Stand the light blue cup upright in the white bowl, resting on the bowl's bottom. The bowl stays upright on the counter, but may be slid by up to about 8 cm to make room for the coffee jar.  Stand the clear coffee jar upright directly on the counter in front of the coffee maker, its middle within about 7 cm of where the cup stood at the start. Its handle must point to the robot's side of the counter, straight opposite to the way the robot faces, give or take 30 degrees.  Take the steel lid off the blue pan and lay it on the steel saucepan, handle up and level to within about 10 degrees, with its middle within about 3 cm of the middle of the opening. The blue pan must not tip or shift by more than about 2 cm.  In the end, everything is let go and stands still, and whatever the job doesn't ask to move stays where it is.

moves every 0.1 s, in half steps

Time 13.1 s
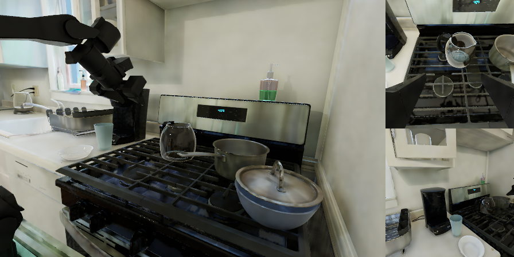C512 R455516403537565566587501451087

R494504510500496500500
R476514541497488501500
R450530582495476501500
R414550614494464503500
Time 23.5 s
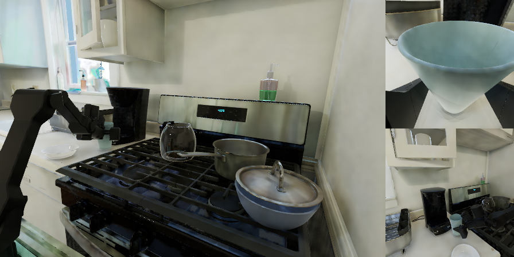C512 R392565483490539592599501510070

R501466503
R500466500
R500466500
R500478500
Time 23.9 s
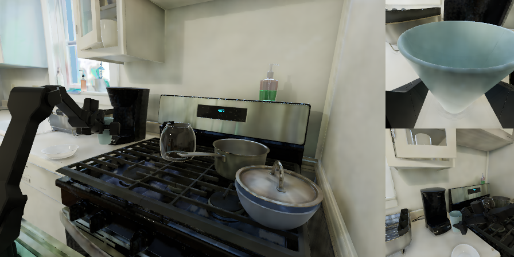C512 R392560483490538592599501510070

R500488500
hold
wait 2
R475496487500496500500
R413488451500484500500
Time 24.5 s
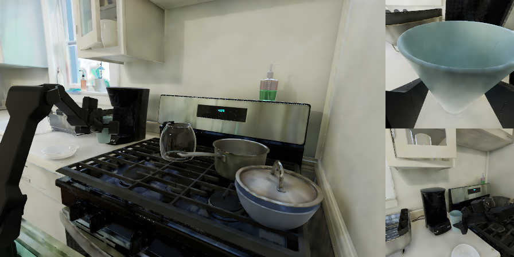C512 R389558481488539592599501512070

R350484404500470500500
R326486370500462500500
R349490367500464500500
R404494404500476500500
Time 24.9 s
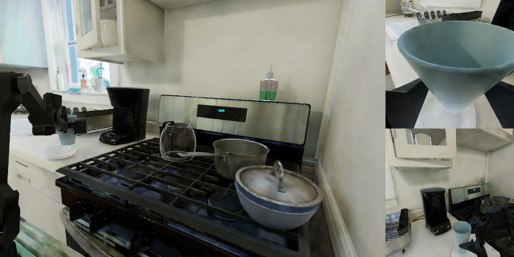C512 R360555460469538587594501533070

R462498459500490500500
R495498492
hold
hold
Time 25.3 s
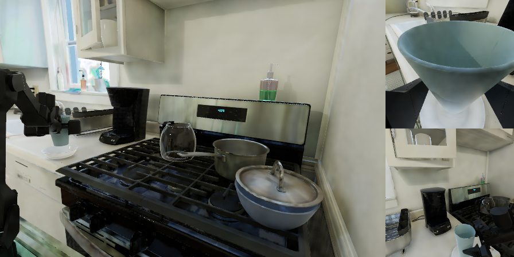C512 R356555455465538586593501537070

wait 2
R500508500
R500518500
R500522500
R500520500
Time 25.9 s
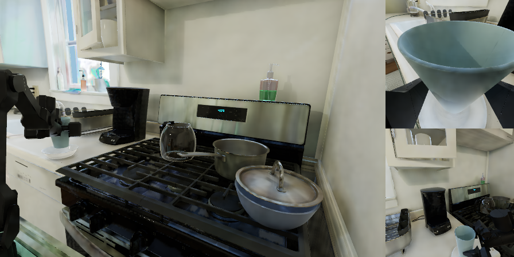C512 R356557455465538586593501537070

R500516500
R500516500
R500516500
R500514500
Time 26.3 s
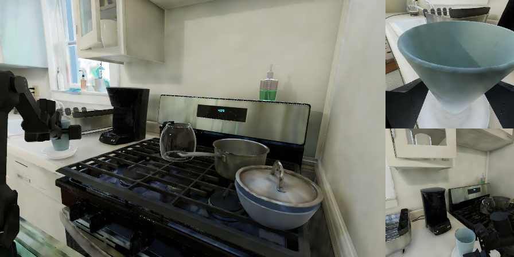C512 R356560455465538586593501537070

R500512500
R500510500
R500510500
R499510502
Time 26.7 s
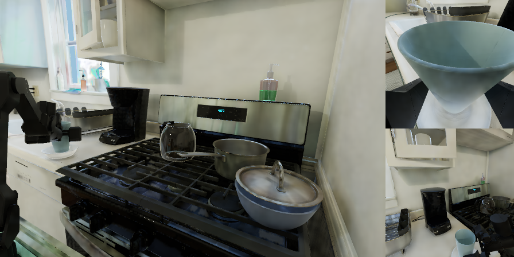C512 R356562455465538586593501537070

R499510502
R500512500
R500512500
R500510500
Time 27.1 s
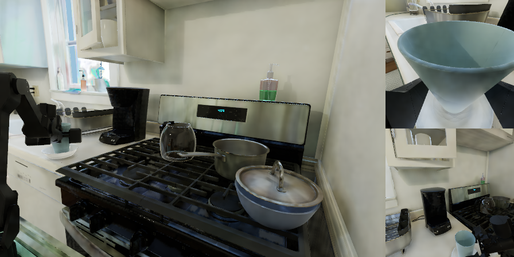C512 R356564455465538586593501537070

R500510500
R500510500
R500510500
R500506500
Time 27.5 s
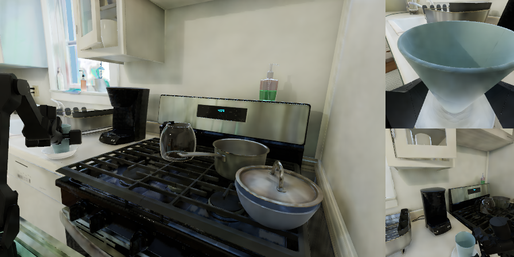C512 R356565455465538586593501537070

hold
hold
hold
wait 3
R500502500500500500517
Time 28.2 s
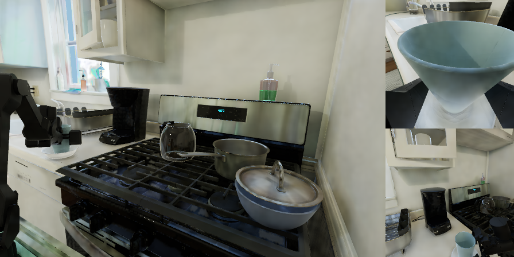C512 R356566455465538586593501537073

R498500499500500500517
R500502500500500500510
hold
hold
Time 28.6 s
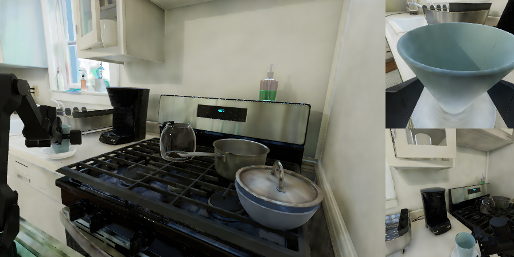C512 R356566455465538586593501537086

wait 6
R503492490
R513474466498500499500
R527456435497500498500
R536450412495500497500
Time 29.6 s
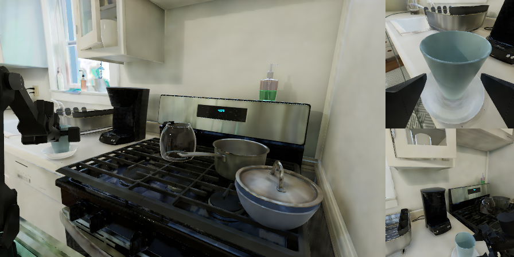C512 R359560446465540585593501537086

R540456405495500497500
R535472416494500499500
R524484444
R510494476
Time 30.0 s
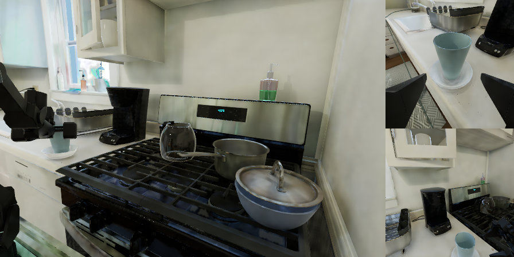C512 R365554432466542584593501537086

R503496495
hold
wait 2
R513498510499506502500
R546490536494522506500
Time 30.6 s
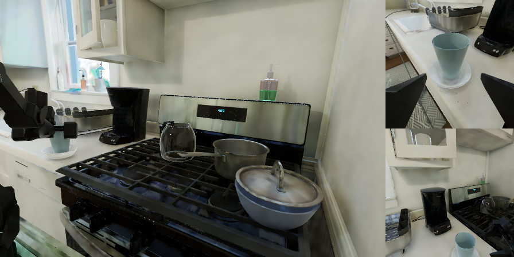C512 R367553433468543585594502535086

R597480569491544511500
R647472589489566519500
R691466594489580523500
R723462583492588525500
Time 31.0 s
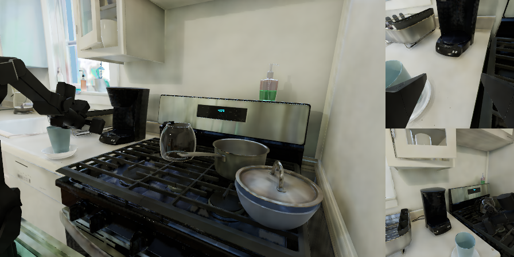C512 R399548450503547588598515488086

R745462561496592526500
R746462531501592526500
R733466503503586523500
R702470484506574517500
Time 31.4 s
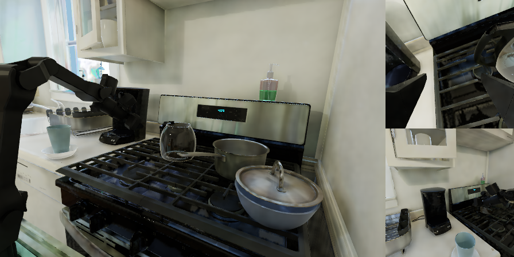C512 R442542456543551575573529438086

R653478477506556513500
R593486480505534508500
R536494491502514504500
R505500499
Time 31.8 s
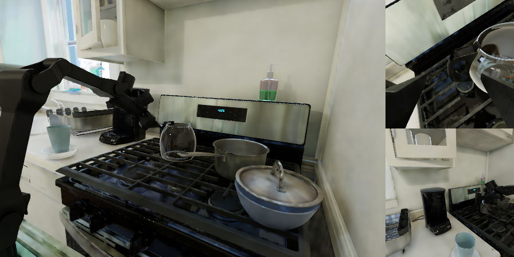C512 R463539452559551562552534422086

hold
hold
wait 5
R505506508496504502495
R509514517494506506495
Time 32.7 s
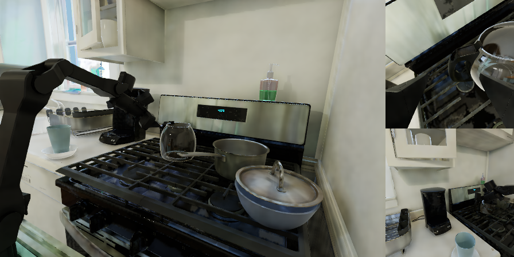C512 R464539453559552562552534422082

R512520519493508508490
R512522519493508508490
R509514512495504504490
R509512512495504504490
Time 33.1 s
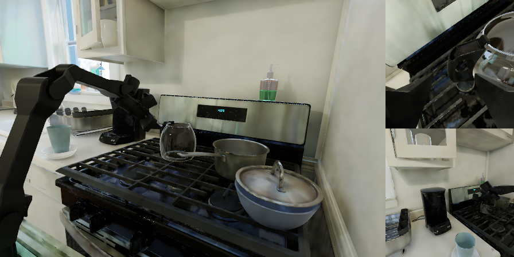C512 R466543456560558556546532417061

R510514515494504506490
R511518516494504506490
R511518516494504506495
R510516515494504506496
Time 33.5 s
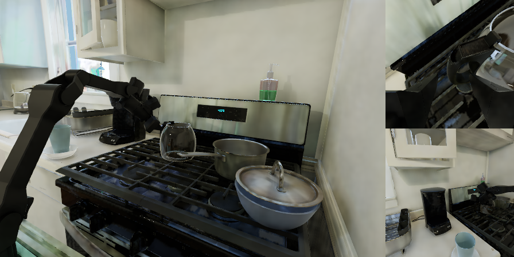C512 R468547459559562552543530415047

R505512512497504505491
R506508510
R508510510499502502500
R509510508496502502500
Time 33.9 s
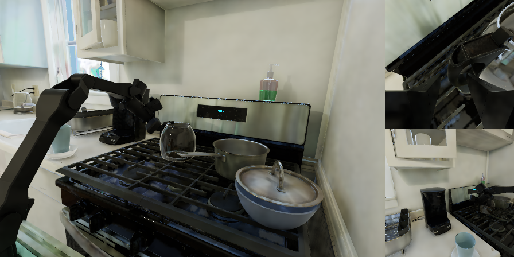C512 R469549461559564550540530414040

R509510508
R508510507499502502500
R506508506499502502500
R506506506
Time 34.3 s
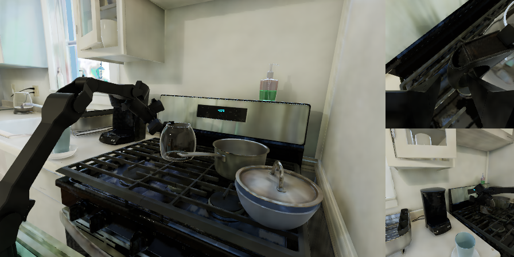C512 R471551462558565548539529413040

R504506505499502502500
R504506505
R506506506499502502500
R506506506
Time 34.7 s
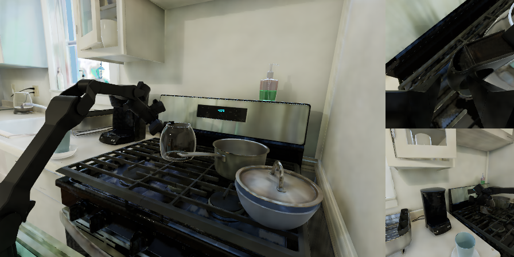C512 R472552463558566547538529412040

R504506505499502502500
R504508505
R504506505499502502500
R504506505
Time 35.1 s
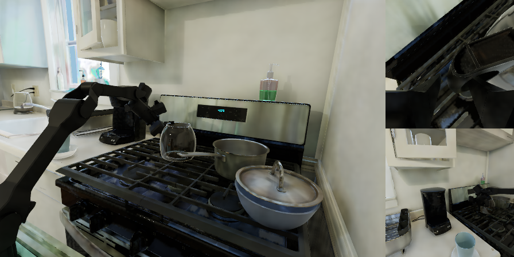C512 R473553464558567546536529411040

R504506505499502502500
R505506503
R502504501
hold
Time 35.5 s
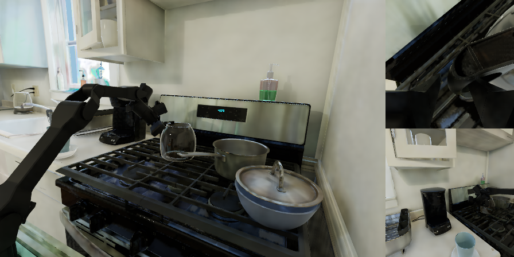C512 R473554465558568545536529411040

hold
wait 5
R500500500498500499460
R499502502497500501460
R500500500500500500475
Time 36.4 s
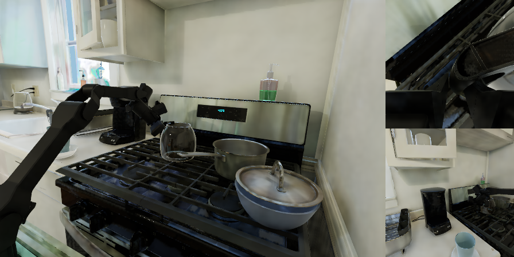C512 R473554465558568545536528411017

R500500500500500500485
R500500500500500500485
R500500500500500500485
R500490500501498498490
R502476501503496495490
R500468500506496494490
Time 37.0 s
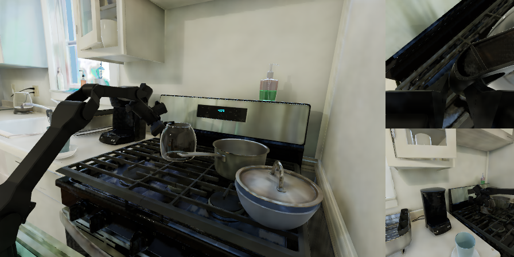C512 R473553465558567546537528411016

R499460502507496492490
R500456500507496492490
R502456501507496492490
R503456499507496492490
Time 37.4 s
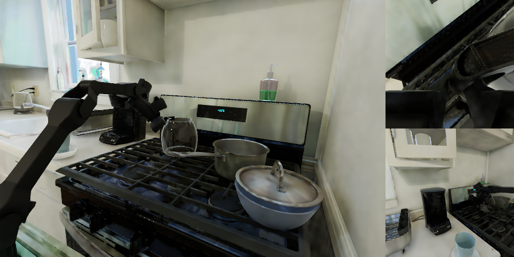C512 R473548465559564550541530414016

R500462500507498492490
R500474500506500494490
R500484500
R500488500
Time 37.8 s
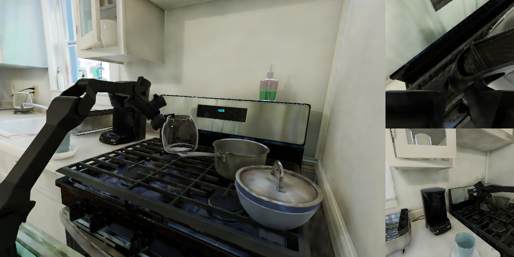C512 R474545466560562551542530414016

R501486498
R500484500
R501486498
R500488500
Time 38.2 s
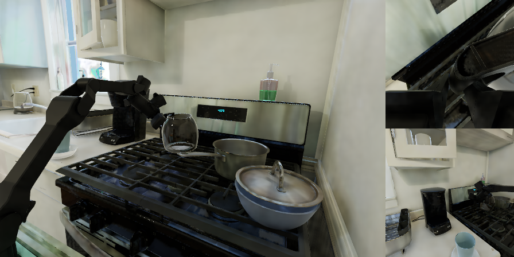C512 R474544466560561552542531415016

hold
hold
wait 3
R486500504499494502490
R451506515492476502490
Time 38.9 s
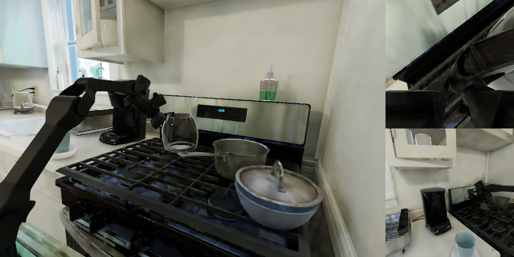C512 R472544466559561553544530416016

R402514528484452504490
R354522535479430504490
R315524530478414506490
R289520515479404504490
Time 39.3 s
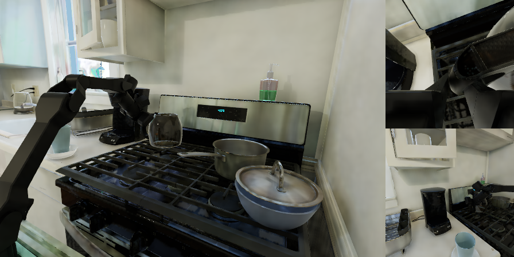C512 R441548472526571565579523443016

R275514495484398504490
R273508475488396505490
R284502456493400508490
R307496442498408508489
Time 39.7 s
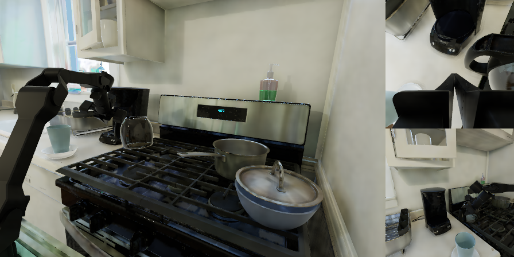C512 R397546467476575562597525507000

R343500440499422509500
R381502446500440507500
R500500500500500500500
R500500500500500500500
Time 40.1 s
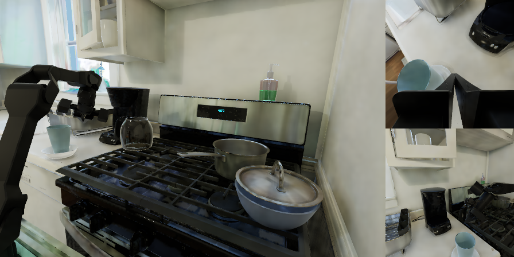C512 R382545461459573554591528532000

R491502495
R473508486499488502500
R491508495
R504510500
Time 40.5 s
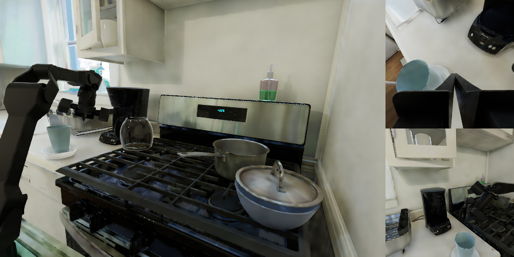C512 R380544460457573554589527536000

R498508499
R498508499
R498506499
hold
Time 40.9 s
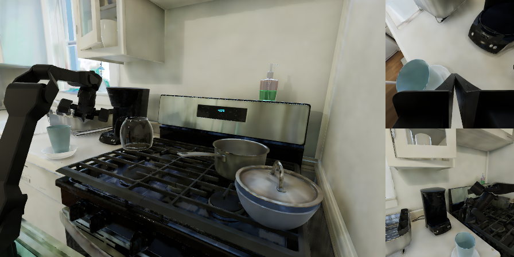C512 R380545460456573553589528536000

hold
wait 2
R502502501498502499500
R511506509500512496500
R525508517505524491500
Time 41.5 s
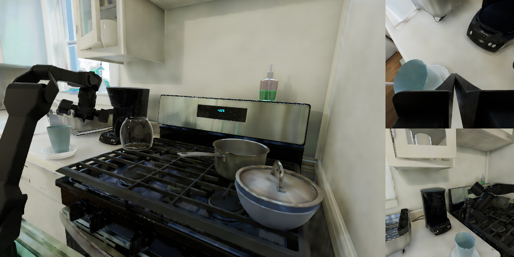C512 R381546461460574555591526531000

R538512522507536488500
R548510526511546486500
R556506524514554488500
R561500519519558491500
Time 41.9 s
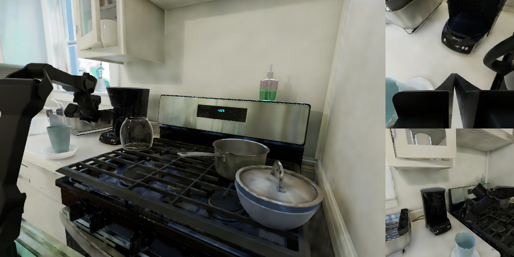C512 R391548465487571569599516502000

R563494512521560492500
R561490503525558494500
R558486497525552496500
R546486492522544499500
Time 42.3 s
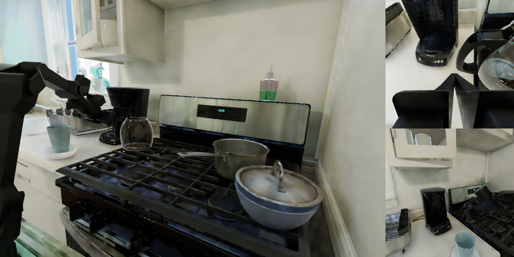C512 R402546466519558579594513468000

R536486491516534500500
R520490493512520500500
R511496497507508500500
hold
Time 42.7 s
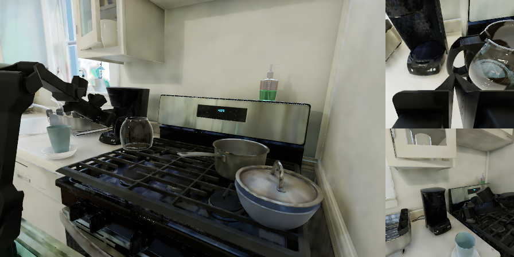C512 R406545465529553580589516457000

hold
hold
hold
R503504511496504502540
R504510521494508506540
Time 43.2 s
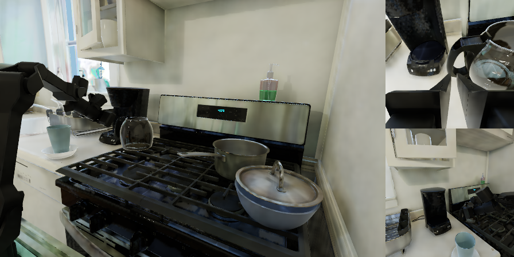C512 R406545466529554579588516456020

R504514525494510506533
R504516525496510507512
R504510516497506505500
R504512516495504504500
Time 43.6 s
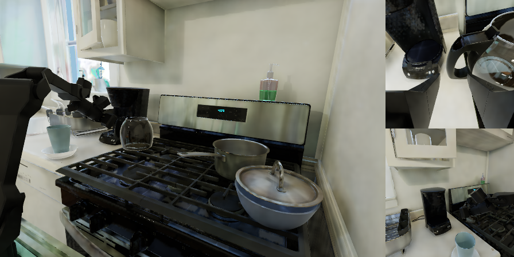C512 R407548470532557575585518450043

R506512522495506504500
R504514525495506504500
R504514521494506506500
R503512518495506504500
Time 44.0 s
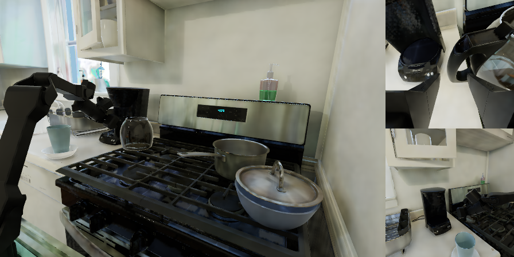C512 R408550474533561572582518446043

R503510515498504503500
R501512514498502503500
R504512514496502502500
R505510512497504501500
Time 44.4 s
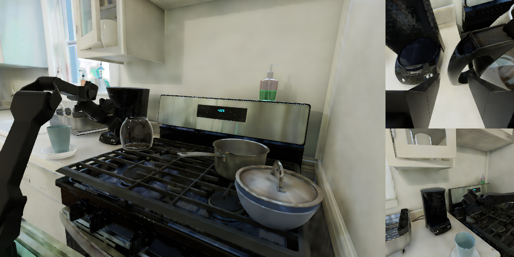C512 R409552477534563570581519444043

R506510510
R504506509499502502500
R504506509
R502506508497502501500
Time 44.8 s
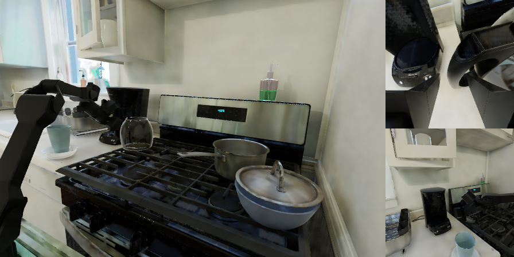C512 R410554479534564569580519443043

R500508507
R503508506
R503508506499502502500
R502506508
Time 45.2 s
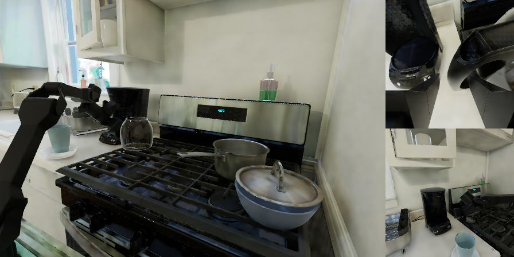C512 R410555480535565568579519441043

R503506506
R501506505497502501500
R502506508
R502506508
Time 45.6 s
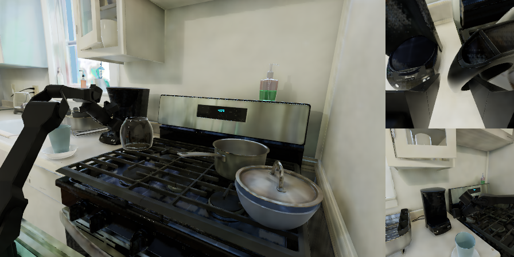C512 R411556481535566566578518440043

R503506506
R503506506499502502500
R502504504
hold
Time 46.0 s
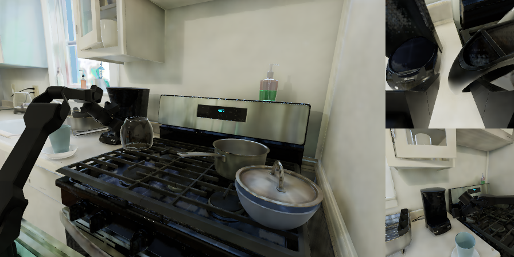C512 R411557482535566566578519440043

hold
hold
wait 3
R500502500500500500460
R500500500500500500460
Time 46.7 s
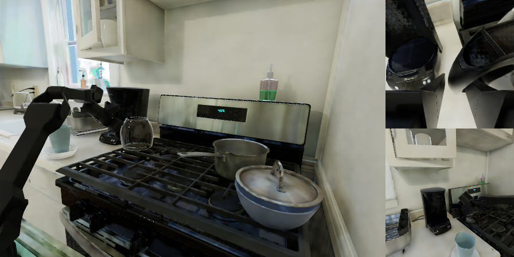C512 R411557482536566567578519440027

R500504500500500500474
R500502500500500500484
R501502498500500500485
R500500500500500500485
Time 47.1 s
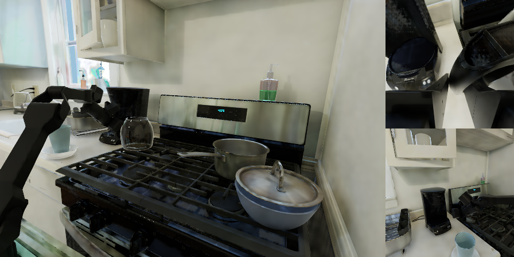C512 R411557482536565567578519440016

R500490496
R499478490
R498470487500498500490
R497466489
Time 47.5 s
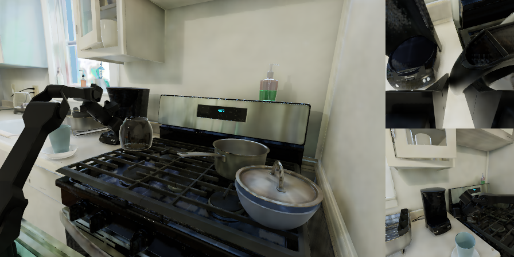C512 R411556481535567566578518440016

R497462489503496499490
R501464491
R500472496
R500482500
